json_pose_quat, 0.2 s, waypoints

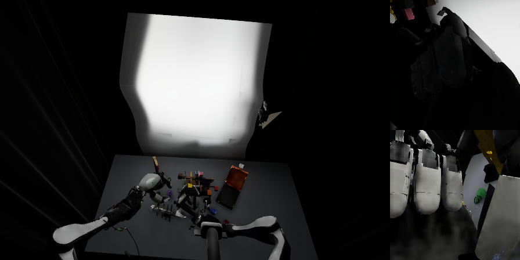R 458 64 190, 100 5 4, 6 -97 -22, 19, tips 32 96 73, 33 51 79, 25 75 10, 40 75 -2, 55 74 -17. L 413 167 217, -9 -96 -26, 97 -14 20, 38, tips 34 -105 70, 35 -42 73, 16 -73 11, 30 -72 -4, 44 -72 -18. Camera -44 45 1166, 68 1 -73, 5 -100 3
{"right": {"position": [0.458, 0.064, 0.190], "rotation": [0.098, -0.691, 0.060, -0.714], "gripper": 0.019, "thumb": [0.032, 0.096, 0.073], "index": [0.033, 0.051, 0.079], "middle": [0.025, 0.075, 0.010], "ring": [0.040, 0.075, -0.002], "little": [0.055, 0.074, -0.017]}, "left": {"position": [0.413, 0.167, 0.217], "rotation": [0.455, 0.638, 0.471, -0.405], "gripper": 0.038, "thumb": [0.034, -0.105, 0.070], "index": [0.035, -0.042, 0.073], "middle": [0.016, -0.073, 0.011], "ring": [0.030, -0.072, -0.004], "little": [0.044, -0.072, -0.018]}}

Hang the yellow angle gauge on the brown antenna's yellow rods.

{"right": {"position": [0.466, 0.067, 0.191], "rotation": [0.104, -0.689, 0.061, -0.715], "gripper": 0.001}, "left": {"rotation": [0.456, 0.637, 0.472, -0.405], "gripper": 0.043}}
